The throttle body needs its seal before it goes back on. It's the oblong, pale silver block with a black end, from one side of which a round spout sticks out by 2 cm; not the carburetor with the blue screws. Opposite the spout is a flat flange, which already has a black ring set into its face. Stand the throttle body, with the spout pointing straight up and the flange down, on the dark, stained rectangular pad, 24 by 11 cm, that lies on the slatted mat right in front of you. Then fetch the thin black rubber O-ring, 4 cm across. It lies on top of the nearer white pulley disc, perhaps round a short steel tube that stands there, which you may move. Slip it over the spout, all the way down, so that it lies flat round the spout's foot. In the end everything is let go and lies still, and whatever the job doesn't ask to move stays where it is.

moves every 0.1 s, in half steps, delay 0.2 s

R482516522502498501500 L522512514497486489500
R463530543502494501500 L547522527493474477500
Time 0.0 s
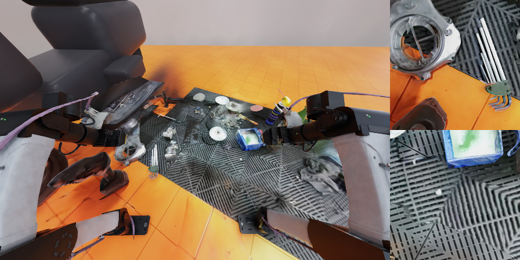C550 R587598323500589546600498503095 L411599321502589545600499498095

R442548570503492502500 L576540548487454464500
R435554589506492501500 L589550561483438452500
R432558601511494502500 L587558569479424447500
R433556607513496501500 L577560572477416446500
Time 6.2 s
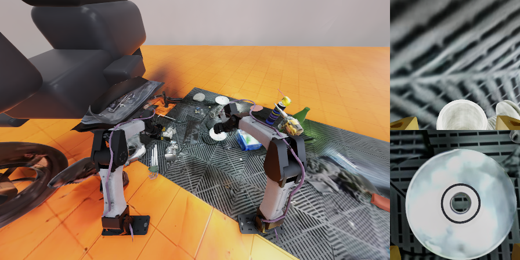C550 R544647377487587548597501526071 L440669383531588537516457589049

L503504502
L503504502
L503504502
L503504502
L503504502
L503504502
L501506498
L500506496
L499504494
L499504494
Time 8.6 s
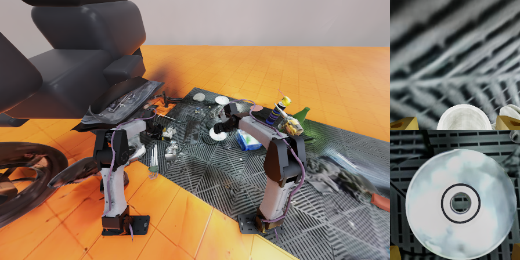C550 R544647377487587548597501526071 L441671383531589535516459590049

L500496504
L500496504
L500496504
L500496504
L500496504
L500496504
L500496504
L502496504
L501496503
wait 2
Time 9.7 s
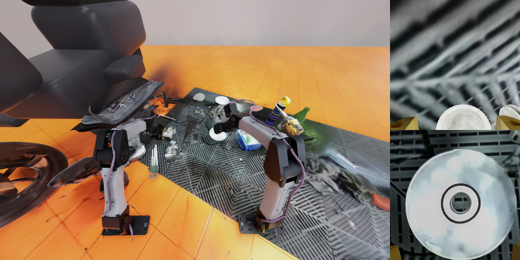C550 R544647377487587548597501526071 L441671383531588535515459590049

hold
L502498501501500498460
L502498501501500498460
L501500498498500499470
L499500497498500499469
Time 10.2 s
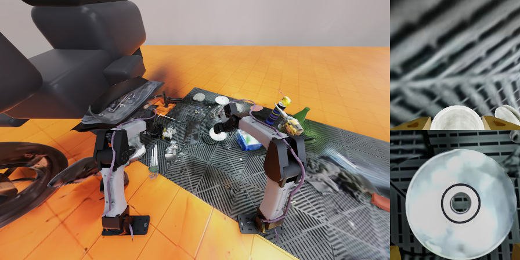C550 R544647377487587548597501526071 L441671384531588536515458589032

L499500497498500499469
L508458498500500500490
L517416499503500499490
L526384504508502503490
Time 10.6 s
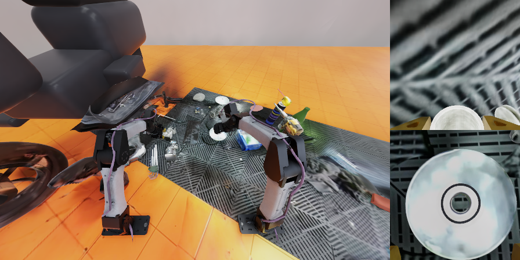C550 R544647377487587548597501526071 L441671383530588536515458590032

L534356514518506504490
R499512513504500500500 L543346522532512520490
R496526526508502503500 L544344523543518534490
R494538536511502502491 L551348520550524548490
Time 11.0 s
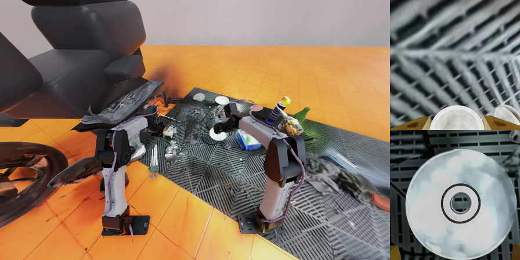C550 R544647377486587548597501526071 L445663383525590534519460590032

R494556539511502502491 L554356520552526556490
R495576537506504501491 L548364521554526560490
R498588534504504500500 L543366525558524562490
R500580526 L537366528562520563490
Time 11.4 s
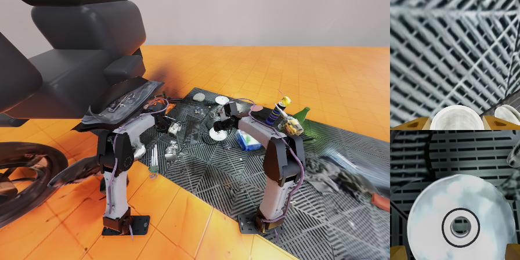C550 R542647383484581556597500526060 L456653383508589545544457578032

R502568520 L531366529564516564490
R504560512496504500500 L532376525564512564490
R506560506494504499500 L531384522563508565490
R507562500490504496500 L534398517563504565490
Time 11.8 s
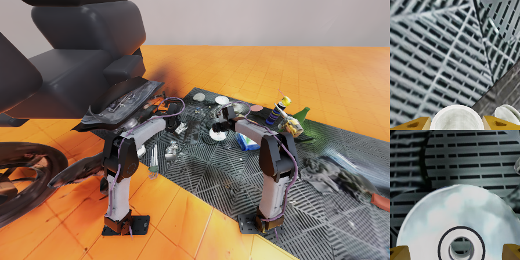C550 R541653387484580558597500526058 L465646383489578561569462561032

R509562496489504498500 L535402515563500565490
R508564495488504497500 L539410513562496563490
R509564494488504497500 L541420509558492562490
R509558494489504498500 L545436507553486559490
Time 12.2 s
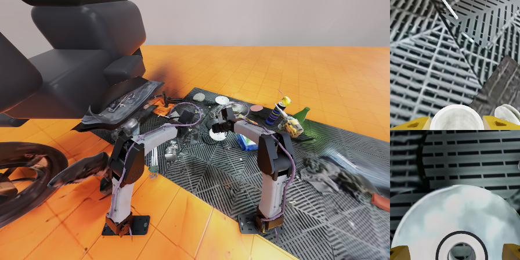C550 R541657387484581557597500526058 L475641382474558577585477547032

R508548495492504497500 L547452501548482556490
R508542495492504497500 L539462501541482544490
R508544495492504497500 L533456504540484530490
R508544495492504497500 L512456510535486512490
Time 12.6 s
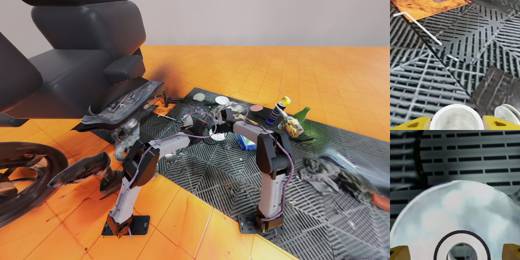C550 R541658387485581556597500526058 L486645380462537585591498542032

R508542495492504497500 L499462513531486500490
R509544494492504497500 L490472512527486495490
R509542494492504497500 L487486509522486495490
R509544494492504497500 L485496505518488497490
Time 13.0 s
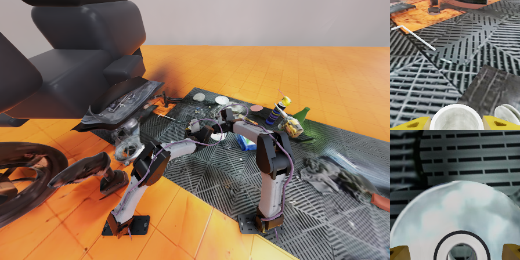C550 R541658387485581556597500526058 L491647381460528588591500541032

R509544494492504497500 L483502504515488498490
R509544494492504497500 L483504501513490499490
R509544494492504497500 L485502502513490499490
R509544494492504497500 L483498501510490499490
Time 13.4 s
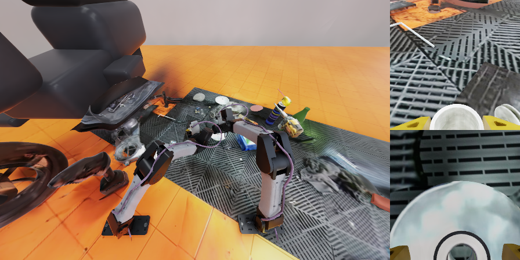C550 R541658387485581556597500526058 L491652381460527587591500542032

R509540494492502497500 L485496502510492499490
R507530493494502499500 L486494500507492500490
R505512496 L487496499506494501490
R503502499 L488498500503494502490
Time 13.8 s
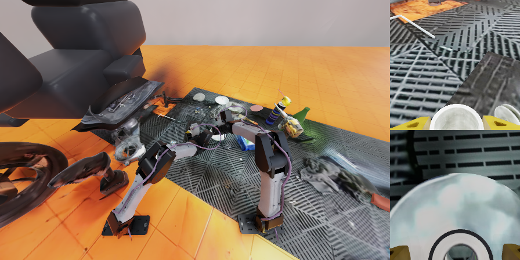C550 R542664386486583554597500525058 L490657380459528587591502542032

L487502499502496504490
L488498500
R504500500 L488498500
R504500500 L488496500
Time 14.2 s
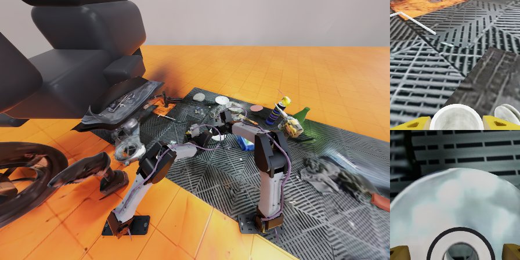C550 R542664386486583554597500525058 L490658380459528587591503542032

L488496500
L488496500
L488496500
L486496500
L488496500
L488496500
L488496500
L490496501
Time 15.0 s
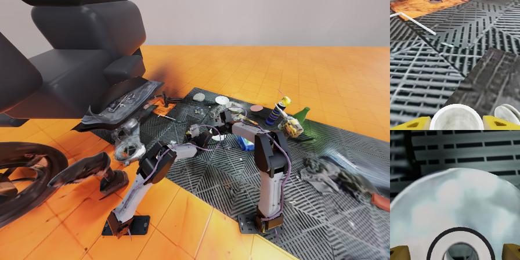C550 R542664386486583554597500525058 L490658380459527587591503542032

L488496500
L488496500
L488496500
L490496501
L488496500
L490496501
L490496501
L490496501
L490496501
L490496501
L490496501
L490496501
L490496501
L491496499
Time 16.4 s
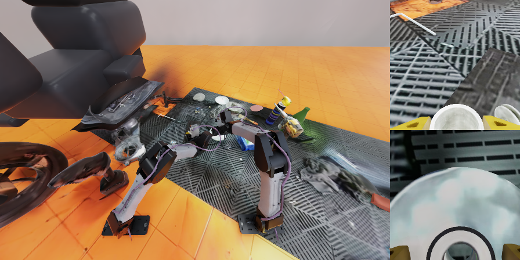C550 R542664386486583554597500525058 L490658380459527587591503542032

L491502499
L493510500
L494510501
L494516501
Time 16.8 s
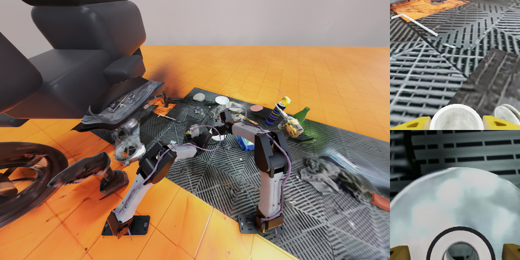C550 R542664386486583554597500525058 L489658380458526587591503542032

L494522501
L496522500
L497528501
L497532501
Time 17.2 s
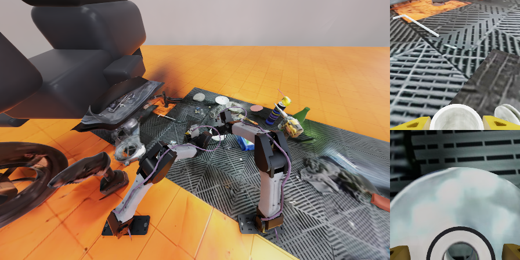C550 R542664386486583554597500525058 L489658380458525587590503543032

L497534501
L497534501
L500532500494502501490
L500532500493502500490
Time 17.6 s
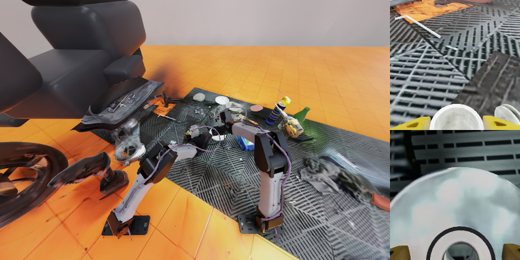C550 R542664386486583554597500525058 L489658380457524587590501544032

L500532500493502500490
L500532500492504502490
L500532500492504502490
L500532500492504502490
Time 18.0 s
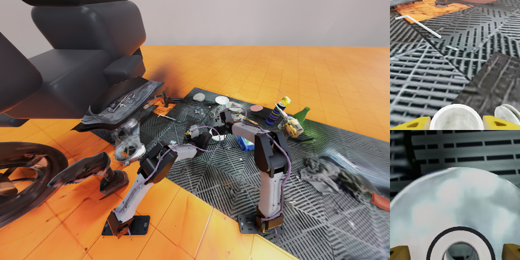C550 R542664386486583554597500525058 L489658380456524587589501545032

L500532500492504502490
L500532500492504502490
L500532500492504502490
L500532500492504502490
L500500500500500500490
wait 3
R500506500 L500502500500500500529
R501512498498500499500 L500502500500500500529
R499510497 L500502500500500500525
R500508500 L506496499
R500508500498500499480 L520476475
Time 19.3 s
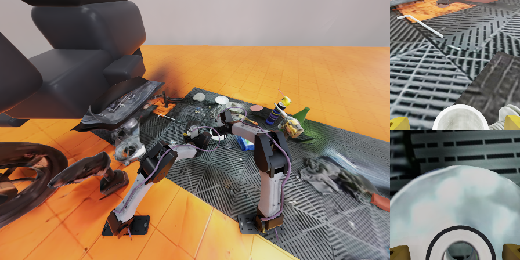C550 R542664386486583553597500525058 L487659381455524586589502546060

R502508501498500499480 L530458455
R500508500497500501490 L526438436498506496500
R498510496 L525412423497512493500
R498510496 L518408438499512490500
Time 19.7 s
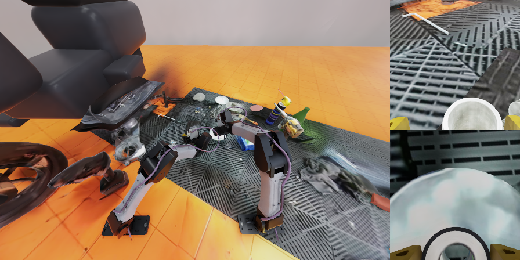C550 R543664386487583554597499524043 L487660377454525585588506546060

R498510496 L501402449499514487500
R498510496497498501506 L486410451493518484500
R498510496 L476418440487524487500
R498510496 L492432460491522485500
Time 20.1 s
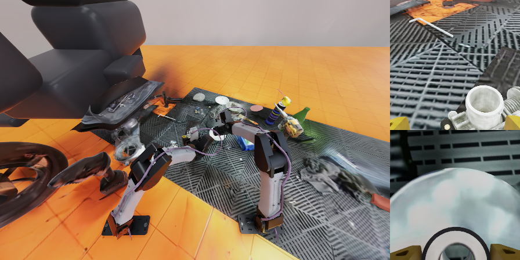C550 R543664386487583554597499524043 L485650367458528586591508542060

R497488498501498503500 L492434460491524485500
R494466501505498503500 L485442455488528485500
R495444504510498504500 L469444440483532489500
R495446504510498504500 L484442462490526486500
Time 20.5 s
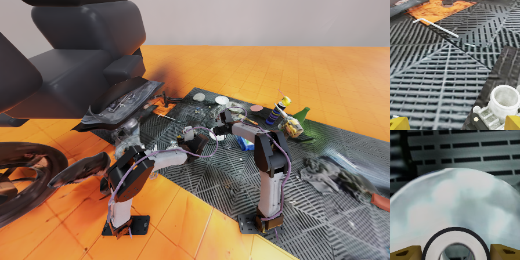C550 R543664386487583554597499524043 L480644360466535588594507533060

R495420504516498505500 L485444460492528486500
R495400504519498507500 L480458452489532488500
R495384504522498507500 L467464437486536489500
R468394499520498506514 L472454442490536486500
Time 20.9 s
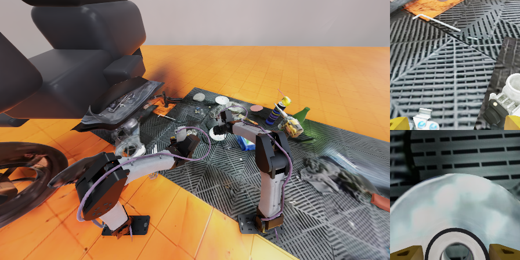C550 R542659387486581557597499524039 L473639352476541588597508523060

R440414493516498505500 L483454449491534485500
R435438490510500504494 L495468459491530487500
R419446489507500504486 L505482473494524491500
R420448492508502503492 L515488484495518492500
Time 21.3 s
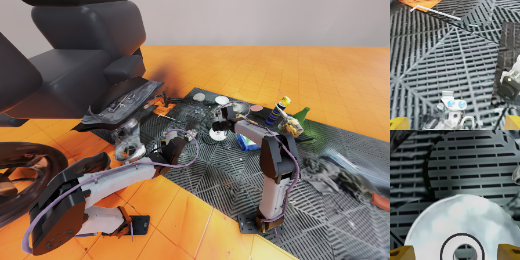C550 R536650386484577562597500526047 L466633344488546588599504511060

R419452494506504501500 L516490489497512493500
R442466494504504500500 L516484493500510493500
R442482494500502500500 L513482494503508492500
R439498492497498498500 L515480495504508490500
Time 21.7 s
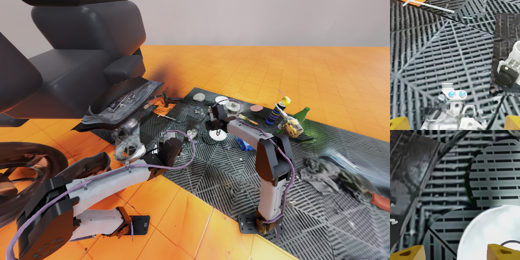C550 R522643384481574565596500528039 L466635343491549587600505507060

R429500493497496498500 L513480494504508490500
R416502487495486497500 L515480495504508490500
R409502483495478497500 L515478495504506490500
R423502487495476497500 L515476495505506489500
